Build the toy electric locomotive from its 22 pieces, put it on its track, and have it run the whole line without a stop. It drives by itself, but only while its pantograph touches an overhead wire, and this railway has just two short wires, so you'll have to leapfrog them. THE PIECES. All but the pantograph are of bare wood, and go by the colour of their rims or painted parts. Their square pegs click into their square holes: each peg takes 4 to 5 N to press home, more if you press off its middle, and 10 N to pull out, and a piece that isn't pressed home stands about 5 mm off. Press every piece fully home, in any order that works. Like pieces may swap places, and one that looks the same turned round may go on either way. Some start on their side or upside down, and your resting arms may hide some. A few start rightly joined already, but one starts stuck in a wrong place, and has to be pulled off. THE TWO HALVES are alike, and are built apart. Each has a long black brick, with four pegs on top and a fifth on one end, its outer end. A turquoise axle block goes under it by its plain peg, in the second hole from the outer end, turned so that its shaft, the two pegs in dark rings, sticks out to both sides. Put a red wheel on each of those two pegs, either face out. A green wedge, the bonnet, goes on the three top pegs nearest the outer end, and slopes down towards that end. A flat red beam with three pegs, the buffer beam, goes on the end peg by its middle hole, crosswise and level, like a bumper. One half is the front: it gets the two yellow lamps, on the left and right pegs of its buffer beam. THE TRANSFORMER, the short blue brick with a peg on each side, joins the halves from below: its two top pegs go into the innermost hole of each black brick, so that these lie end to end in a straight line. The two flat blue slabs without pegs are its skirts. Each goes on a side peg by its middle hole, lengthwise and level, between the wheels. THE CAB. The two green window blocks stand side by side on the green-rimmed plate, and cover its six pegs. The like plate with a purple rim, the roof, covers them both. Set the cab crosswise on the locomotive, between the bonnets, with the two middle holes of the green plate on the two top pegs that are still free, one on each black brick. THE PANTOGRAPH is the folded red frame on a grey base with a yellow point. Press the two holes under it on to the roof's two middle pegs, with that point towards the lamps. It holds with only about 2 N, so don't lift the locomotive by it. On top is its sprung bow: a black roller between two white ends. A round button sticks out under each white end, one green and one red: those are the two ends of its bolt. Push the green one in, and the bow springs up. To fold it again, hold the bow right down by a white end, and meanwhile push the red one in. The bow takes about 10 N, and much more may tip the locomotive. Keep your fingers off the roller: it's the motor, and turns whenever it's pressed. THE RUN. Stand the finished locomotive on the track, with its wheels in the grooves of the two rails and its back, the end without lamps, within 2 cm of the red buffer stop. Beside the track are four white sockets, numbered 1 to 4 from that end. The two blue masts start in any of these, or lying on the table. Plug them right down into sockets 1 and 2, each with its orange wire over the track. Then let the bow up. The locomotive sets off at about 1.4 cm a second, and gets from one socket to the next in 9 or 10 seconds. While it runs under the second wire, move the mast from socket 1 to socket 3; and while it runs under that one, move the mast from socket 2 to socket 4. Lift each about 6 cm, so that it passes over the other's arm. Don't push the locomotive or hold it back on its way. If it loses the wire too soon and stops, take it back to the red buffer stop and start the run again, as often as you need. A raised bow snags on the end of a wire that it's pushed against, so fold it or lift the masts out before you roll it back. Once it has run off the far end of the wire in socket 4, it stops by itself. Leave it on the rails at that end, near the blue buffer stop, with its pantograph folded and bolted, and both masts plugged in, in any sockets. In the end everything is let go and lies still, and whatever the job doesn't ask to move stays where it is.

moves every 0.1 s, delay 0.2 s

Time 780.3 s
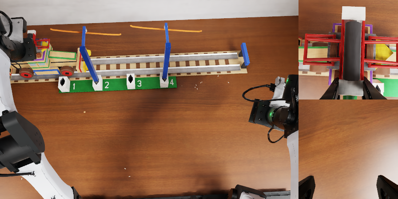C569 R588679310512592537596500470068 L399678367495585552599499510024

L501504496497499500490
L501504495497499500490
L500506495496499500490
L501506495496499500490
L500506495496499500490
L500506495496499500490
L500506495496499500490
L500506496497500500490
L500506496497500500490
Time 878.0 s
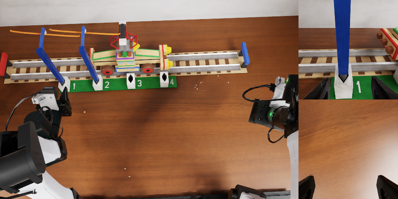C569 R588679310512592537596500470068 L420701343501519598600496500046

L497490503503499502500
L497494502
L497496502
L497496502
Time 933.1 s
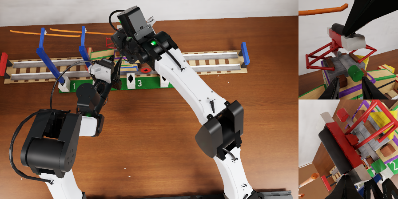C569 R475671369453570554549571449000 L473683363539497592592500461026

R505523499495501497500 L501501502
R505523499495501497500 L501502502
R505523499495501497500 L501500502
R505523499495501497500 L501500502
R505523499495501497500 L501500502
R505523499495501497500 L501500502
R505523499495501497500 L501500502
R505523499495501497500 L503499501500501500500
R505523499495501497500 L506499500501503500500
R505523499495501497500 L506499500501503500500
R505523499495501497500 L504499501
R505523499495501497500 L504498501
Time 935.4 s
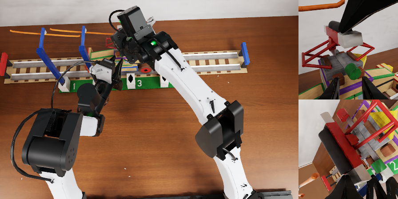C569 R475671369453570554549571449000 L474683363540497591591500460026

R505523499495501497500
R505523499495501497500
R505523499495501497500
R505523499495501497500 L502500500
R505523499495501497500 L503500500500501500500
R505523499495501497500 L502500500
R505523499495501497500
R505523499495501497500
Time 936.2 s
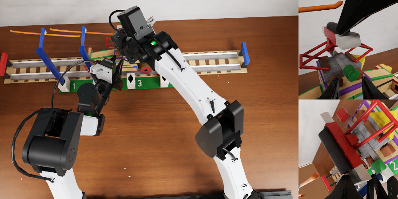C569 R475671369453570554549571449000 L475683363541496591591501459026

R505523499495501497500
R505523499495501497500
R505523499495501497500
R505523499495501497500
R505523499495501497500
R505523499495501497500
R505523499495501497500
R505523499495501497500
R505523499495501497500
R505523499495501497500
R505523499495501497500 L501500502
R505523499495501497500 L502500504
R505523499495501497500 L503500506
R505523499495501497500 L504500507
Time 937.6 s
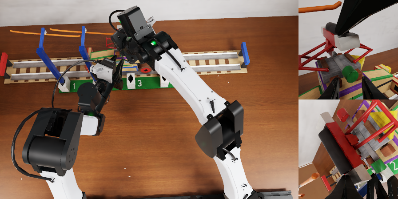C569 R475671369453570554549571449000 L475683363542496591591501458026

R505523499495501497500 L503500506
R505523499495501497500 L503500506
R505523499495501497500 L502500507
R505523499495501497500 L502500505
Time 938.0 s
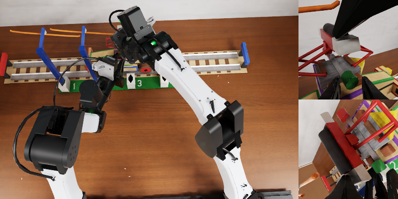C569 R475671369453570554549571449000 L476683365542496591591501458026

R505523499495501497500 L500500503
R505523499495501497500
R505523499495501497500
R505523499495501497500
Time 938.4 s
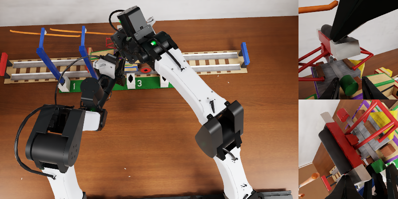C569 R475671369453570554549571450000 L477683367543496590590501457026

R505523499495501497500
R505523499495501497500
R505523499495501497500
R505523499495501497500
R505523499495501497500
R505523499495501497500
R505523499495501497500
R505523499495501497500
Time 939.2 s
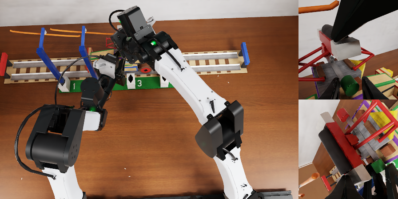C569 R475671369453570554549571450000 L477683367542496591591501458026

R505523499495501497500 L500500500500500500494
R505523499495501497500 L500500500500501500494
R505523499495501497500 L500500500500501500489
R505523499495501497500 L500500500500500500489
R505523499495501497500 L500500499500500500490
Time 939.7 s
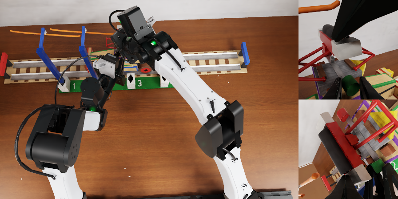C569 R475671369453570554549571450000 L477683367542497591591501458021

R505523499495501497500 L500500499500500500494
R505523499495501497500 L501500499500501500494
R505523499495501497500 L501500499500501500494
R505523499495501497500 L501500499500501500504
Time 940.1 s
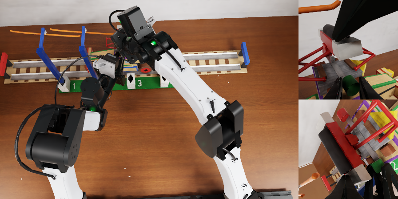C569 R475671369453570554549571450000 L477683367542497591591501458020

R505523499495501497500
R505523499495501497500
R505523499495501497500
R505523499495501497500
R505523499495501497500
R505523499495501497500
R505523499495501497500
R505523499495501497500
R505523499495501497500
R505523499495501497500
R505523499495501497500
R507538497492501494500
R508553495489501492500 L500500499500502500500
R509560493489501492500 L501500498500503501500
R510567492489501492500 L502500497500504501500
R511566492491501493500 L502500497500504500500
R511561491492501494500 L502500497500504500500
R511555491489501492500 L503500498500504501500
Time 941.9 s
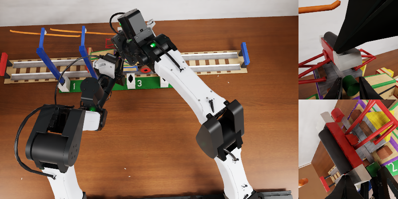C569 R475675369453570554549571450000 L477683367542497591591501458020

R512551491487501490500 L503500497500503500500
R511551492485501489500 L503500498500503500500
R510552492485501488500 L501500498
R510552492488501491500 L501500496500506501500
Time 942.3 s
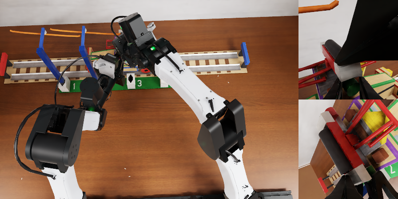C569 R475677369454571554549571449000 L477683367543497590590501457020

R510552492491501493500 L501500494500510501500
R510553492492501495500 L502500491500513501500
R512552492492501495500 L504500489501514501500
R513554492489501492500 L504500491500512501500
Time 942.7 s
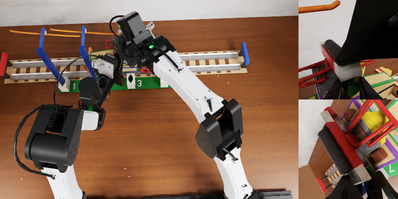C569 R474677369454571553549570449000 L476683367546497589589501454020

R514555492486502489500 L505500492500509501500
R515557493485502488500 L506500493500508501500
R515558493484502487500 L506500493500507501500
R515558493487502489500 L506500494500506501500
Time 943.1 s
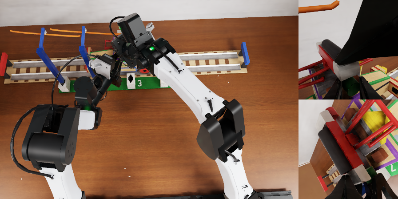C569 R474677368453571553549571449000 L476683366551497586586501449020

R515558494490502491500 L506500494500505501500
R514546495492502494500 L506500495500505501500
R512536497494502495500 L506500495500505501500
R512534497493502495500 L506500495500504501500
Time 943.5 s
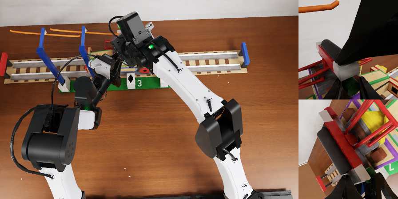C569 R474677368453572552550570449000 L476683366551497586586501449020

R511527498494502495500 L506500495500504501500
R510521499496502496500 L506500495500504501500
R510516500497502497500 L505500495500504501500
R510513500497502498500 L505500495500504501500
R510511500498502498500 L505500495500504501500
R510508500498502498500 L505500495500504501500
R509506500 L505500495500504501500
R509503500499502499500 L506500495500504500500
R508498501 L506500495500504500500
R509499501500502500500 L505500495500504500500
R509498501 L504500496500504500500
R509499501 L505500496500504500500
R509499501 L505500495500504500500
R509499501 L505500495500504500500
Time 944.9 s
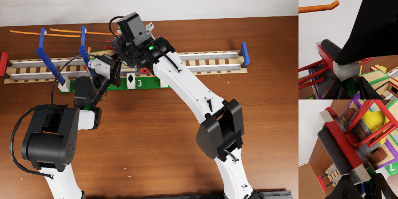C569 R474677368453571553550570449000 L476683366551497586586501449020

R509499501 L505500496500504500500
R509499501 L506500495500504500500
R509499501 L505500496500503500500
R508499501 L504500496500503500500
R507500502 L504500496
R507506501 L503500497
R506512502497502498500 L503500497
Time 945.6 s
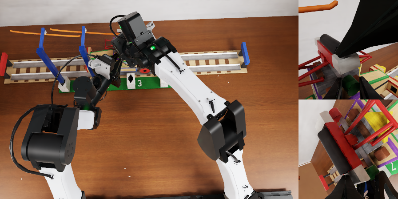C569 R474674368452569554549572450000 L476683365552497585585501448020

R506516502497502497500 L503500497
R506519502496502497500 L503500497
R506520502496502497500 L503500497
R506522503496502497500 L503500497
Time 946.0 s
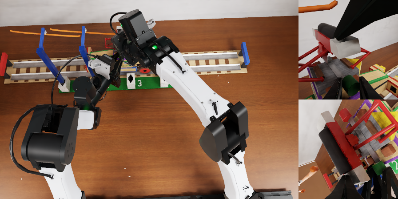C569 R474671368451567555547574452000 L476683365553497585585501447020

R506523503495502497500 L503500497
R506524502495502496500 L503500497
R506525502495502496500 L503500497
R506525502495502496500 L503500497
